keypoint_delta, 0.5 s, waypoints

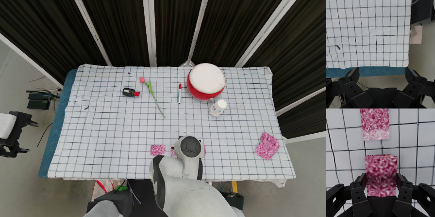R 101 822 80, 1 100 6, -7 6 -100, 52. L -483 555 101, 1 100 -1, -4 -1 -100, 85. Camera 877, 1 93 37, 100 -2 0

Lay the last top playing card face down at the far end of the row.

R319508514495505476503496496
